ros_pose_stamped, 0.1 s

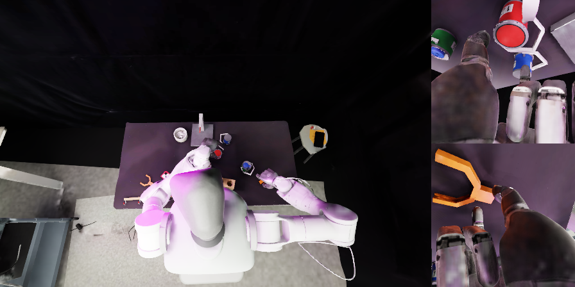R 259 -338 25, 0 0 -100, -90 -43 0, 32, tips -43 -76 195, -40 -121 199, -24 -81 96, -2 -80 90, 17 -88 80. L 443 -43 104, -1 -18 -98, 100 -6 0, 68, tips -50 60 189, -51 144 195, -24 86 93, -4 87 86, 15 92 76. Camera 41 -14 1267, 36 -2 -93, -3 -100 2
right_pose: {position: {x: 0.2593, y: -0.3379, z: 0.0247}, orientation: {x: 0.844, y: -0.536, z: 0.002, w: 0.002}}
right_gripper: {position: 0.0317}
right_thumb: {thumb_x: -0.0428, thumb_y: -0.0761, thumb_z: 0.1946}
right_index: {index_x: -0.0397, index_y: -0.1208, index_z: 0.1992}
right_middle: {middle_x: -0.0236, middle_y: -0.0809, middle_z: 0.0962}
right_ring: {ring_x: -0.0019, ring_y: -0.0803, ring_z: 0.0896}
right_little: {little_x: 0.0170, little_y: -0.0876, little_z: 0.0804}
left_pose: {position: {x: 0.4427, y: -0.0431, z: 0.1035}, orientation: {x: 0.725, y: 0.683, z: -0.067, w: 0.061}}
left_gripper: {position: 0.0675}
left_thumb: {thumb_x: -0.0503, thumb_y: 0.0601, thumb_z: 0.1886}
left_index: {index_x: -0.0507, index_y: 0.1441, index_z: 0.1946}
left_middle: {middle_x: -0.0241, middle_y: 0.0865, middle_z: 0.0932}
left_ring: {ring_x: -0.0045, ring_y: 0.0867, ring_z: 0.0860}
left_little: {little_x: 0.0146, little_y: 0.0918, little_z: 0.0759}

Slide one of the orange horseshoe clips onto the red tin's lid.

right_pose: {position: {x: 0.2592, y: -0.3368, z: 0.0186}, orientation: {x: 0.844, y: -0.536, z: 0.001, w: 0.001}}
right_gripper: {position: 0.0304}
right_little: {little_x: 0.0170, little_y: -0.0877, little_z: 0.0803}
left_pose: {position: {x: 0.4427, y: -0.0431, z: 0.1035}, orientation: {x: 0.725, y: 0.683, z: -0.067, w: 0.062}}
left_gripper: {position: 0.0703}
left_thumb: {thumb_x: -0.0502, thumb_y: 0.0602, thumb_z: 0.1886}
left_index: {index_x: -0.0506, index_y: 0.1440, index_z: 0.1946}
left_ring: {ring_x: -0.0044, ring_y: 0.0866, ring_z: 0.0861}
